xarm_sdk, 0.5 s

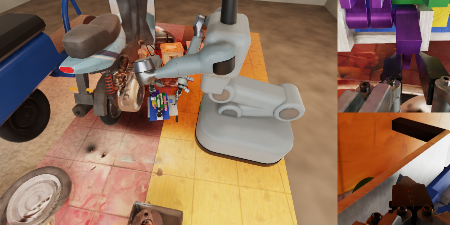R 244 -69 112, 9 74 -66, -24 66 71, 0. L 441 -27 196, 15 7 -99, -34 94 1, 16. Camera 63 880 1126, 16 -63 -76, -97 -25 0
right.set_servo_cartesian([243.6, -68.8, 112.2, 133.0, 13.9, -174.6])
right.set_gripper_position(0)
left.set_servo_cartesian([441.3, -26.9, 195.6, 179.5, 9.6, -160.0])
left.set_gripper_position(130)

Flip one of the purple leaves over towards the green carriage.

right.set_servo_cartesian([244.5, -69.1, 112.4, 133.0, 14.0, -174.9])
left.set_servo_cartesian([438.0, -30.2, 224.4, 179.5, 9.6, -159.8])
left.set_gripper_position(126)
